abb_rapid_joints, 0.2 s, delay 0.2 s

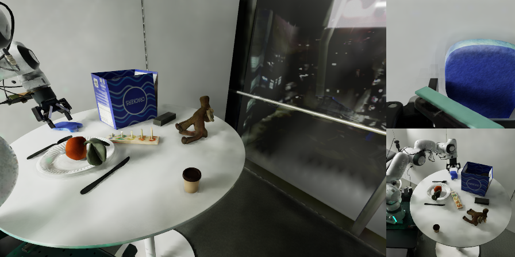R joints 56 50 -7 -68 -13 102 134, 481 500 15, 7 -37 -93, 98 20 -1, 88. Camera 34 -317 374, 83 33 -44, 39 -92 4
MoveAbsJ [56.2,49.5,-6.5,-67.6,-12.5,101.8,133.6], vmax, fine, tool0;
g_MoveTo 87.6;

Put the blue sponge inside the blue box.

MoveAbsJ [56.1,47.8,-6.5,-71.7,-13.4,105.3,132.3], vmax, fine, tool0;
